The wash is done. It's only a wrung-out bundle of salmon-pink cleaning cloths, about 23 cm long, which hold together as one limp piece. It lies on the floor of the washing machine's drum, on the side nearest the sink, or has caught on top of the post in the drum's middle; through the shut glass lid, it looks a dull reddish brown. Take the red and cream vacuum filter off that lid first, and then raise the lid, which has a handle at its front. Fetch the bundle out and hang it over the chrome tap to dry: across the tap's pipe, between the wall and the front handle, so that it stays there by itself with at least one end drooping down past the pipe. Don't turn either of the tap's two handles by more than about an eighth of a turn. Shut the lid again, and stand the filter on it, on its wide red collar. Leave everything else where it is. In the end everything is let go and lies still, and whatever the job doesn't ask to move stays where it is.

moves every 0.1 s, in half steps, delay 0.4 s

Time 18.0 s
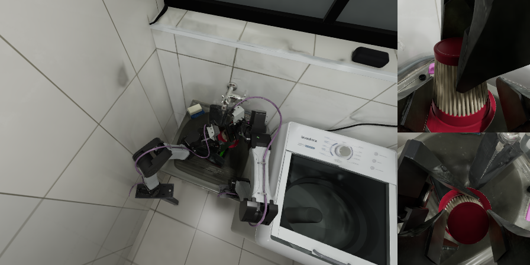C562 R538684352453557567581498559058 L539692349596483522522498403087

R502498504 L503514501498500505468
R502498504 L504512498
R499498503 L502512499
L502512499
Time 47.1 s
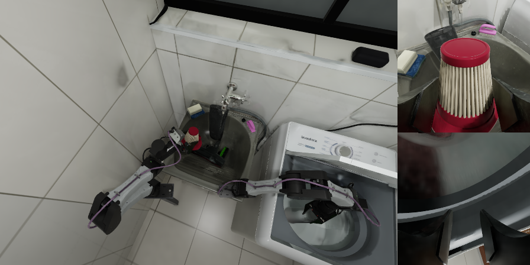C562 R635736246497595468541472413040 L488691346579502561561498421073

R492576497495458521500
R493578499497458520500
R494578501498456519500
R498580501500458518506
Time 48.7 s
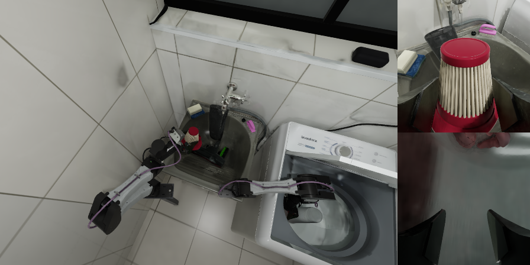C562 R625788250483592464595506468063 L488691346579502561561498421073

R500552504519488497505
R496546505517490498500
R498538505514492497507
R503532505514494497506
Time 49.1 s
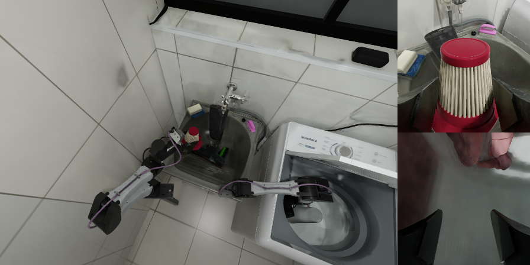C562 R624798251484594470597509479073 L488691346579502561561498421073

R500530504514494497500
R499530503514496497500
R502528504512496496500
R502526504512496496500
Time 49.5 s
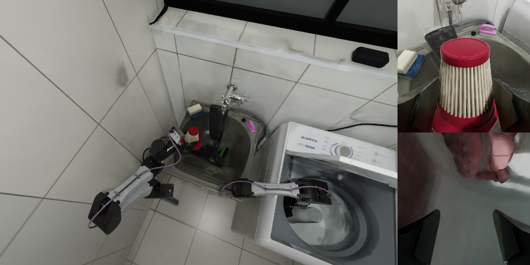C562 R623804251486595474598511485080 L488691346579502561561498421073

R502526504512496496500
R504520503512498496500
R504514503509500495500
R506510504507500496500
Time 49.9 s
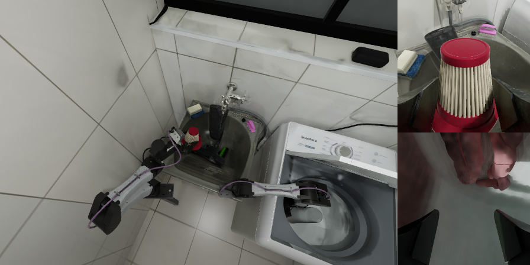C562 R622808251486596477599511488081 L488691346579502561561498421073

R506508504507500496500
R506508504507502496500
R506508504506502495500
R505506502504502495500
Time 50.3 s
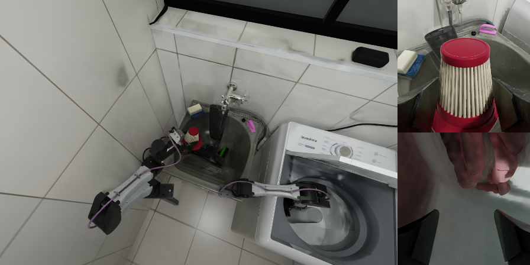C562 R622810251486597479599512490081 L488691346579502561561498421073

R504504500
R503502496
R503500496
R502500495
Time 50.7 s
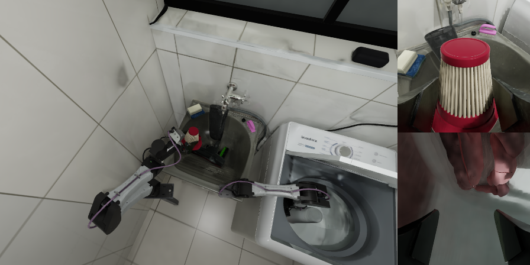C562 R622810252487597480599511490081 L488691346579502561561498421073

R502500495
R502498495
R496516488507496496500
R494534483517492494500
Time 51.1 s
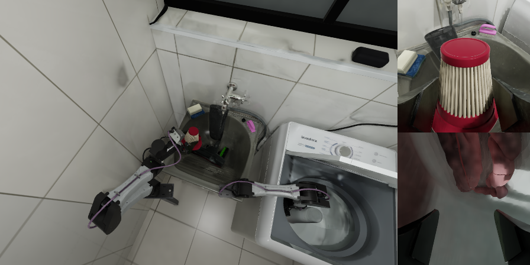C562 R623811252488597481599511490081 L488691346579502561561498421073

R490548476527488491500
R492554471530488489500
R512548480528482484496
R518548504529476485500
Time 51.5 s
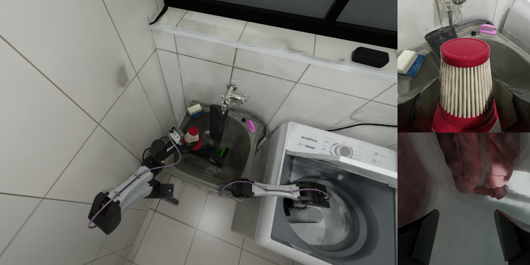C562 R623812252489598483599510492081 L488691346579502561561498421073

R516546519525474492500
R514544522522478495500
R503540519515484499500
R495536521513490503500
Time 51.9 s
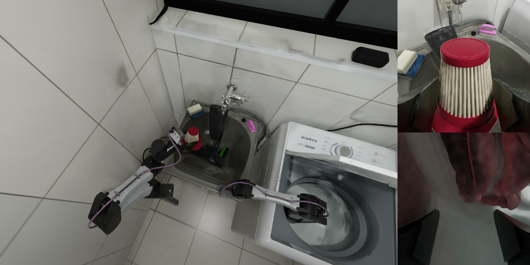C562 R618820245493600496600506492079 L488691346579502561561498421073

R489526522509492504500
R488522520507494505500
R488520520505496506500
R488524520505496506500
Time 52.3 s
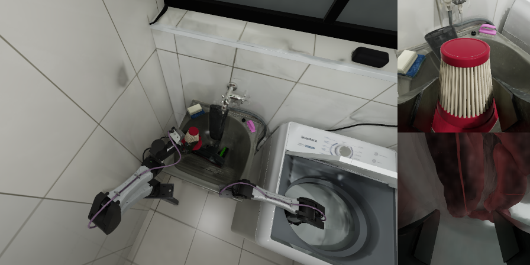C562 R622826245498600504600502501078 L488691346579502561561498421073

R488526520505496506500
R489528522505496506500
R489530522505496506500
R489528523505496506500
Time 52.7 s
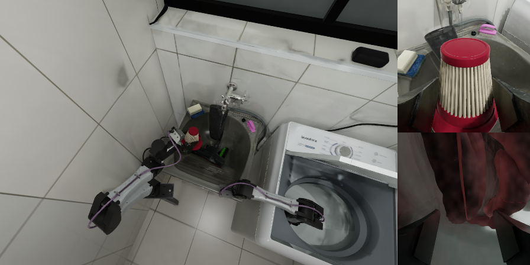C562 R622829245499600505600501502078 L488691346579502561561498421073

R489522523505496506500
R487520522505496506500
R487518522505496506500
R488516524505496506500
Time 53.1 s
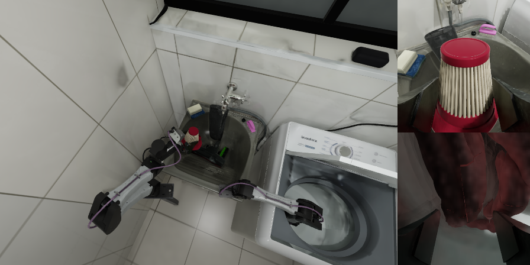C562 R622831245499600505600501502078 L488691346579502561561498421073

R487516522505496506500
R487516522505496506500
R488516524505496506500
R488516524505496506500
R487516522505496506495
R487516522505496506495
R485516523505496506490
R483516524505496506490
R483516524505496506490
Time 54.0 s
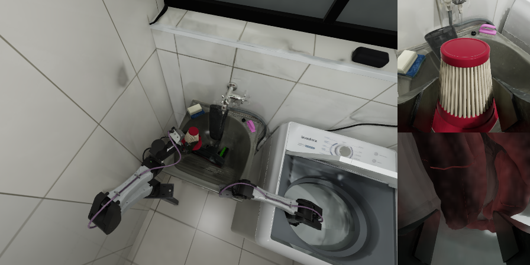C562 R622831245499600505600501502076 L488691346579502561561498421073

R483516524505496506490
R483516524505496506490
R486514525505496506495
R486514525505496506495
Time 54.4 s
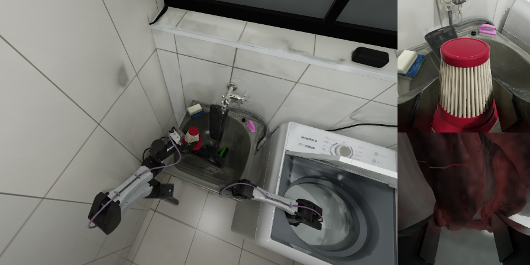C562 R622831245499600505600501502069 L488691346579502561561498421073

R486514525505496506495
R486514525505496506505
R486514525505496506500
R486514525505496506500
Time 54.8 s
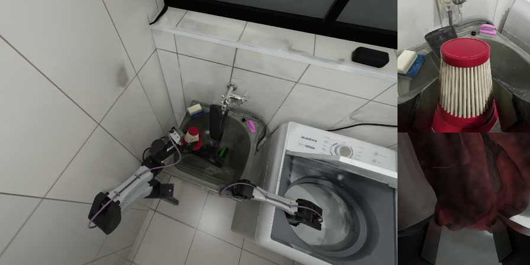C562 R622831245499600505600501502068 L488691346579502561561498421073

R486514525505496506500
R486514525505496506500
R486514525505496506500
R486514525505496506500
R482494531501502511500
R480474535497508515500
R476452541492514520500
R479432542489518522500
R480416544485522523500
R489408535481526521505
R491406531479528520500
R489406530476530519505
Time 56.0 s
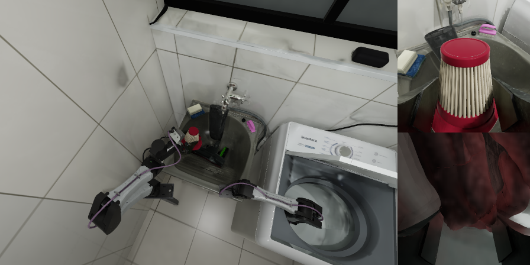C562 R620830247496600503600504498066 L488691346579502561561498421073

R490410530476530519500
R505408527475528513505
R514424518479520508505
R522438511484512504500
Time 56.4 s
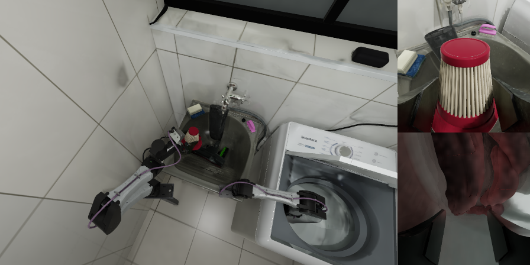C562 R618821252489599498599511487060 L488691346579502561561498421073

R516454505487506502505
R515462503490502503500
R515464503492500502505
R515464503492500502505
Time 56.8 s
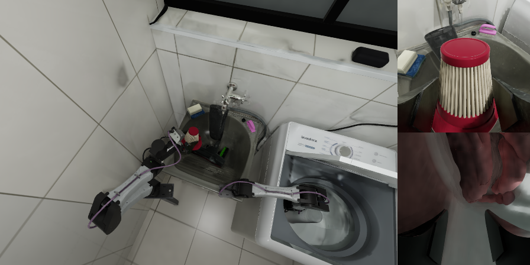C562 R616814255482598492596516475054 L488691346579502561561498421073

R518468504494498501500
R515478503496498500505
R511490499
R505498497499500498505
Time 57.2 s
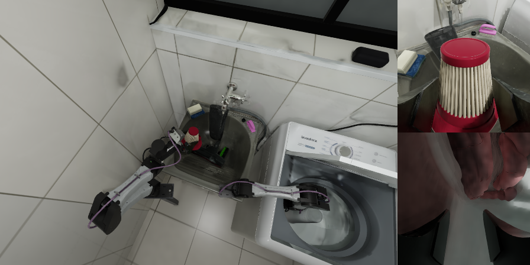C562 R616812254481598491595516472048 L488691346579502561561498421073

R501502497500500500505
hold
R502502499502500499505
hold
